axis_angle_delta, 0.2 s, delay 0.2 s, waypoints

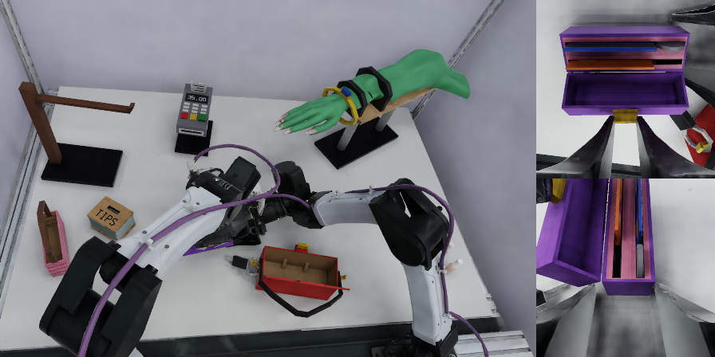R 313 95 22, -22 94 -27, 98 22 -2, 55. L 259 144 89, 36 7 -93, 21 -98 0, 21. Camera -118 200 859, 56 -21 -80, -11 -98 18

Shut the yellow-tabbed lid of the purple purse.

right position: 0.3 0.3 0.3; rotation: 0.54 -0.21 -0.81 1.6; gripper: 5.5
left position: 0.0 0.0 -0.1; rotation: -0.11 0.21 0.97 0.2; gripper: 0.0
